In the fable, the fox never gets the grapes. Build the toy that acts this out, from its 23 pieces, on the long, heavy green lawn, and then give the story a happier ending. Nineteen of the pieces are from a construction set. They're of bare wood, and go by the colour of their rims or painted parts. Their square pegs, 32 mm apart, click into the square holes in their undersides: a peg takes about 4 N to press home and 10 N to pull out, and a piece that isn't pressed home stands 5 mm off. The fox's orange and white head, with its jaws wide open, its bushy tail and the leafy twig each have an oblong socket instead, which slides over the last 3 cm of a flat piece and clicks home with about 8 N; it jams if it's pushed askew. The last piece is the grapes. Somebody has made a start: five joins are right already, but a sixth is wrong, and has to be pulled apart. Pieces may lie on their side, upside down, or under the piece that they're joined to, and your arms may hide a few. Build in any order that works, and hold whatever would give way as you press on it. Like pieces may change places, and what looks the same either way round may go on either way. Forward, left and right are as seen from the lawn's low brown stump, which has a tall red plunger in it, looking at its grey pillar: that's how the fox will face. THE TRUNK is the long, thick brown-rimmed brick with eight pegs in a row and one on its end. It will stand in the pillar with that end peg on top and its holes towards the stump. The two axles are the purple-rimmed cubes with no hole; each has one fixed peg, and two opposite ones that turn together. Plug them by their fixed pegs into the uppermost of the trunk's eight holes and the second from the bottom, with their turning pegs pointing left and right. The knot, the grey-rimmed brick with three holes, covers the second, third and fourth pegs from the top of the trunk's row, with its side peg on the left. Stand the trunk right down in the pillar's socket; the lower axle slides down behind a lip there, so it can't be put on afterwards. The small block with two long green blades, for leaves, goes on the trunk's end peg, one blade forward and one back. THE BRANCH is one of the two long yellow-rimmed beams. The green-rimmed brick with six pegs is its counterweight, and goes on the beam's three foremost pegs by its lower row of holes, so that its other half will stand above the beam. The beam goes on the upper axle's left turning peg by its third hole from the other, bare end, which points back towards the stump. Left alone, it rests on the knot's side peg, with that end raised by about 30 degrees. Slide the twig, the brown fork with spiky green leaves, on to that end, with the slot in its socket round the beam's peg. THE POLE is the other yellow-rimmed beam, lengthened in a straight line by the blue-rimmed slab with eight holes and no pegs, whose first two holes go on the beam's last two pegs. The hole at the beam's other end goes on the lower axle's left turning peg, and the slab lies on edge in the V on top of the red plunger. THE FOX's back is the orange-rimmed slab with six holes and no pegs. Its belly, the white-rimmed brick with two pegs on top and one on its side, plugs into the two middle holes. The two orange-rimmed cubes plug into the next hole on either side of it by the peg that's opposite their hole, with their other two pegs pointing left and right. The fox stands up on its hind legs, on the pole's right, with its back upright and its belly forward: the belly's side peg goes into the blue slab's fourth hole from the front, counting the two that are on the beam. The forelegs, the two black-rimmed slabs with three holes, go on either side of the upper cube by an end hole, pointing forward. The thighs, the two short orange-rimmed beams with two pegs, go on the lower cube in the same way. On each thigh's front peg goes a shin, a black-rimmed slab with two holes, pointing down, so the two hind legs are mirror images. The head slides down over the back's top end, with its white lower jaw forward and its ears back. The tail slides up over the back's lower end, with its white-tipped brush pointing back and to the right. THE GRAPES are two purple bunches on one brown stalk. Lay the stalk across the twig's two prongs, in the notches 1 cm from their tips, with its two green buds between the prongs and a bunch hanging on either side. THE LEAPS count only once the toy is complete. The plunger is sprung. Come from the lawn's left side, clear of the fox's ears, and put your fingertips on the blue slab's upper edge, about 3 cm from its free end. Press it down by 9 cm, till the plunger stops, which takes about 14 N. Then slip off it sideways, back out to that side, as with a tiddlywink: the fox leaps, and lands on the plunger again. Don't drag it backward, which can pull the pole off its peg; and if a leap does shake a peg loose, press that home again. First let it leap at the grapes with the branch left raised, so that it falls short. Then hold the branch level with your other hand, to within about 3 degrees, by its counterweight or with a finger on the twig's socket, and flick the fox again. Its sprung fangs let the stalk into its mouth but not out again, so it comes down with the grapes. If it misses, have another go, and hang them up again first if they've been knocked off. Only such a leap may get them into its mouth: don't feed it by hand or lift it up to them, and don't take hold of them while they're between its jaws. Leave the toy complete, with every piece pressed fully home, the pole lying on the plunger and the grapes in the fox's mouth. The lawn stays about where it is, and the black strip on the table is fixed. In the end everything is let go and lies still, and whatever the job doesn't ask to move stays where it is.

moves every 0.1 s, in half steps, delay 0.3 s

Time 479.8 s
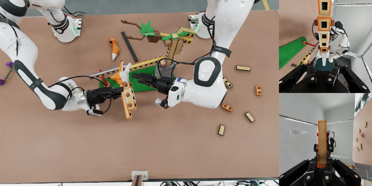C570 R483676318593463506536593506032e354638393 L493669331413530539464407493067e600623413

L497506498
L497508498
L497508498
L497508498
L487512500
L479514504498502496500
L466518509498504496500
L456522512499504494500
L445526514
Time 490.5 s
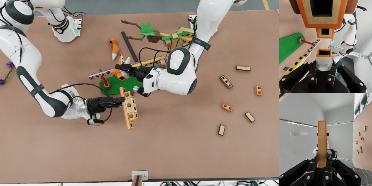C570 R484677307593464505536593507032e358646389 L473680348415534541461408495053e593621418

R463428533542488517490 L536508472457506508490
R477412538547490520490 L542492471452508507490
R477410538548490523490 L552482474452510504490
R470412537548492523490 L560480477450512503490
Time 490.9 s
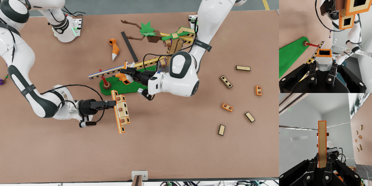C570 R475677303594465502534593517032e354644390 L477689347415536538462407504053e593621418

R471442533536494519490 L551488485464510498490
R463446530534496518490 L553494489465510497490
R461446526535496516490 L556496489464512495490
R463454523533496512490 L550500490468512496490
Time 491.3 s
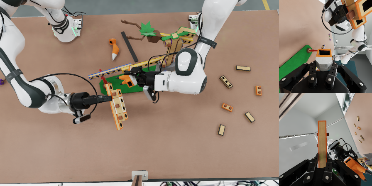C570 R472660305597474500524587543032e352628399 L483685341414540530469410530053e596617421

R462444521535496513490 L551496488466512495490
R460438523536494515490 L552494484462512494490
R463446523531496516490 L545496486466510495490
R469444524534494518490 L539496484462512494490
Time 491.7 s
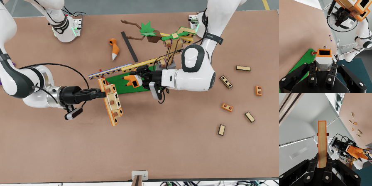C570 R468651306598481498517580558032e352619407 L489683338414544526471416546053e598614423

R477444528539492521490 L534496481458514493490
R490448527545490523490 L529498474453516493490
R501452526548490526490 L526496472450518493490
R507452520548490526490 L523494470449518492490
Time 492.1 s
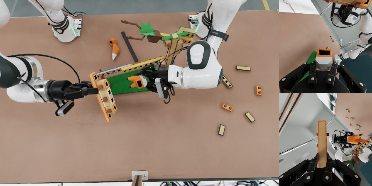C570 R464639306599485497512569572032e353612414 L495681335414547520474426562053e601611426

R511454516548490526490 L524494468449518492490
R513454512546490525490 L517492468448518489490
R517456508546492525490 L509494467448518489490
R525462506548492523490 L482500464448518489490
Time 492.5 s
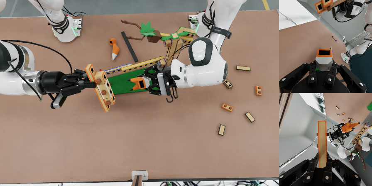C570 R464630310600496500502548587032e355608420 L497679330415551512478445580053e601610427

R532468504548492523490 L456506462450518490490
R552490501543492522490 L439506465458516489490
R570510497538494519490 L432502464466514489490
R576524492532494514490 L437502461473512492490
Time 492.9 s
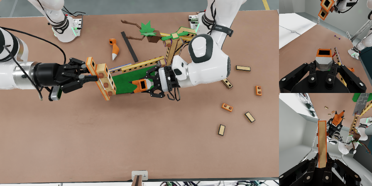C570 R468620312600505505494524597032e358607422 L499677325417555504483468593053e601609429

R572534487526494512490 L453496463480510493490
R559536484521494508490 L469492464488508493490
R544532481517496508490 L478490469492506494490
R533530479512496507490 L483488472494504495490
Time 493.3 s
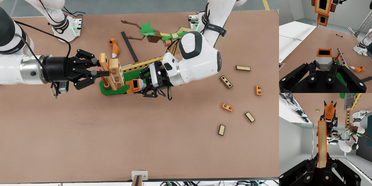C570 R478618315599513509491504599032e362608419 L491675323418557498487485598053e598610428

R522526481508496506490 L486494479496504495490
R518522483506498505490 L488500483498504493490
R515522484506498505490 L488506483498504493490
R515524484505498506490 L488508486499504494490
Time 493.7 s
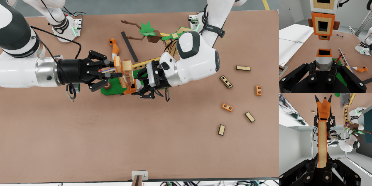C570 R486621315598515512489494599032e365612415 L489673320418557497488489599053e597611427

R515526484505498506490 L488510486499504494490
R516526485504498505490 L488510486499504494490
R514526485504498505490 L488510486499504494490
R509524484 L488510486499504494490
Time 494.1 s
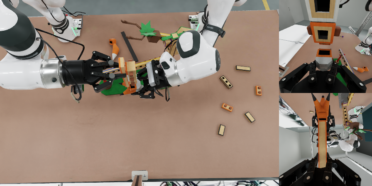C570 R489621315598515513488491599032e367614413 L489672320418557496489490599053e597611427

R502522484 L488510486499504494490
R498520483 L488506486
R496522485 L491500488
R496522485 L496494492
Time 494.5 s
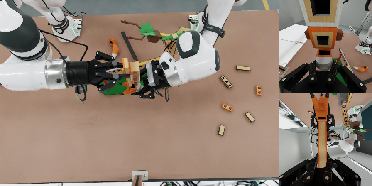C570 R492622315598515514487489599032e368615412 L489673320419558497489491599053e597612427

R496522485 L500492497
R495522486 L503490500
R497522488 L502490501
R497524488 L503490502
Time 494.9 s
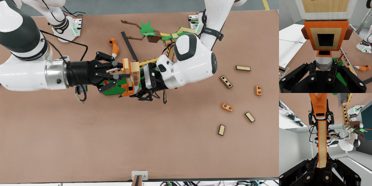C570 R492622315598515514487489599032e368615411 L487674318419559497490492599053e596614425

R497524488 L503490502
R497522488 L503490502
R497524488 L503490502
R497524488 L503490502
R497522488 L503492502
R497522488 L503494502
R497522488 L503496502
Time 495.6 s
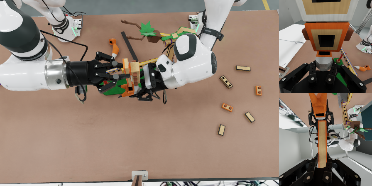C570 R492622315598515514487489599032e368615411 L487674318420559497490491599053e596614425

R497524488
R497522488
R497518488
R498514489
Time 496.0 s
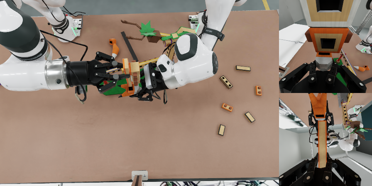C570 R492622315598515514487489599032e368615411 L487673318419559497490491599053e596614425

R499514492
R499512492
R499514492
R499512492
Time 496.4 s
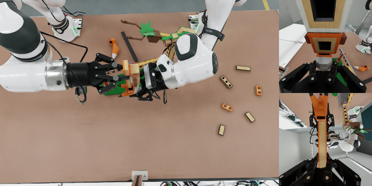C570 R492623314598516514487489599032e368616411 L487673318419559498490490599053e596614425

R499514492
R499514492
R499514492
R499514492
R498514493
R499510494
R501506496
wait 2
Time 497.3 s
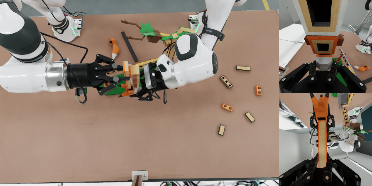C570 R492624314598517514487489599032e368616410 L487673318419559498490490599053e596614425

hold
hold
hold
hold
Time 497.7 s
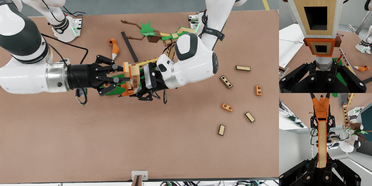C570 R492624313598517514487489599032e368617410 L487673318419559498490490599053e596614425

hold
hold
hold
hold
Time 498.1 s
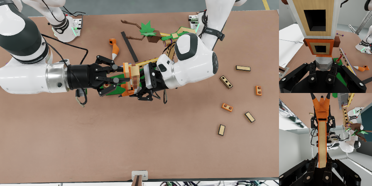C570 R492625313597517514487489599032e368617409 L487673318419559498490490599053e596614425

L497500500
L493498500
L491498498502498501490
L488496499
L488496499
L490496497
L491496496
L491496496
L491496496
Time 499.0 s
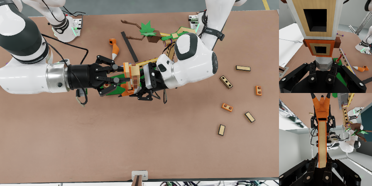C570 R492624313597517515487489599032e368617409 L487673319419559498490489599053e596614425

L491496496
L491496496
L491496496
L492496494
L494498495
L494502495
L496504495
L496504495
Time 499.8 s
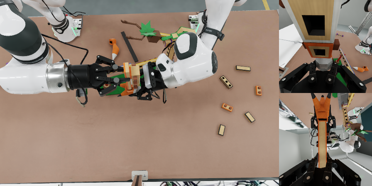C570 R492625313597517515487489599032e368617409 L486672319419559498490489599053e596614425

L496504495
L496504495
L496504495
L496504495
L498504493
L498502493
L498502493
L498500493
L499500494
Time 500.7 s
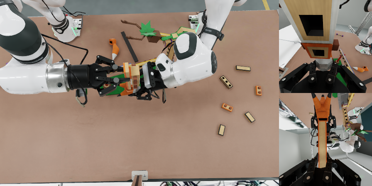C570 R492624313597517515487489599032e368617409 L486672319419559498490489599053e596614425

L499496494
L500494493
L502494494
L502496494
L501498496
L501500496
L502500497
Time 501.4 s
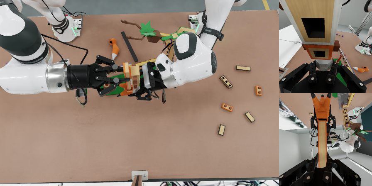C570 R492624313597517515487489599032e368617409 L486672319419559498490489599053e596614425

L502500497
L502500497
L502500497
L502500497
L502500497
L502500497
hold
hold
hold
hold
L498498499
L498496499
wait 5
